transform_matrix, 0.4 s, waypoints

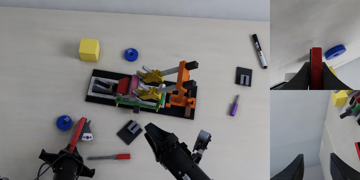R 204 -34 237, 70 70 -15, -19 -2 -98, 34. L 178 204 42, 73 14 -67, 19 90 40, 14. Camera -1 -14 951, 40 4 -91, 10 -99 0
right matrix: 0.688 -0.189 0.701 0.204 -0.716 -0.019 0.698 -0.034 -0.119 -0.982 -0.149 0.237; gripper: 0.034
left matrix: -0.655 0.187 0.732 0.178 0.416 0.898 0.143 0.204 -0.631 0.399 -0.666 0.042; gripper: 0.014

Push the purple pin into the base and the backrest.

right matrix: 0.657 -0.188 0.730 0.217 -0.752 -0.226 0.619 -0.063 0.049 -0.956 -0.290 0.197; gripper: 0.035
left matrix: -0.647 0.171 0.743 0.181 0.407 0.901 0.147 0.203 -0.644 0.398 -0.653 0.049; gripper: 0.000
